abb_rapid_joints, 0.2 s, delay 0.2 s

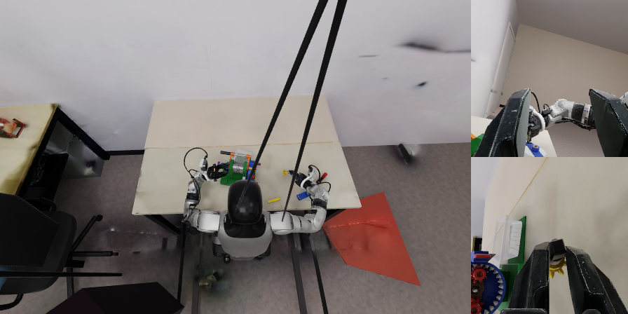R joints -12 -54 -14 24 93 58 22, 315 -260 74, 75 55 -36, -4 -51 -86, 11. L joints -23 35 1 2 -68 21 -77, 257 81 232, 4 -86 51, -97 9 23, 42. Camera -179 24 1119, 49 2 -87, 1 -100 -1
T_ROB_R: MoveAbsJ [-11.6,-54.4,-14.0,24.4,93.4,57.8,21.6], vmax, fine, tool0;
T_ROB_R: g_MoveTo 11.4;
T_ROB_L: MoveAbsJ [-22.6,35.3,0.7,1.9,-68.1,21.3,-77.3], vmax, fine, tool0;
T_ROB_L: g_MoveTo 41.7;

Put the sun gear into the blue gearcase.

T_ROB_R: MoveAbsJ [-2.7,-36.3,-24.8,8.1,99.6,57.8,16.7], vmax, fine, tool0;
T_ROB_R: g_MoveTo 0.0;
T_ROB_L: g_MoveTo 42.5;
